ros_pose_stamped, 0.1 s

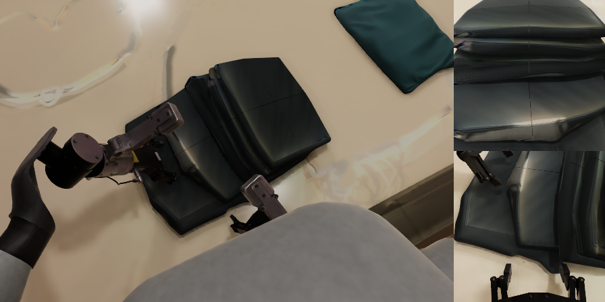R 223 -100 49, 67 17 -72, 24 -97 0, 70. L 399 10 54, 2 -54 -84, -100 -3 -1, 71. Camera 107 14 908, 28 -14 -95, -46 -89 0
right_pose: {position: {x: 0.2229, y: -0.1002, z: 0.0488}, orientation: {x: -0.921, y: -0.110, z: -0.372, w: 0.046}}
right_gripper: {position: 0.0704}
left_pose: {position: {x: 0.3987, y: 0.0096, z: 0.0537}, orientation: {x: 0.687, y: -0.670, z: 0.204, w: 0.195}}
left_gripper: {position: 0.0706}

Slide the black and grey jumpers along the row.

right_pose: {position: {x: 0.2227, y: -0.1002, z: 0.0487}, orientation: {x: -0.920, y: -0.110, z: -0.372, w: 0.046}}
left_pose: {position: {x: 0.3960, y: 0.0140, z: 0.0785}, orientation: {x: 0.684, y: -0.656, z: 0.229, w: 0.222}}
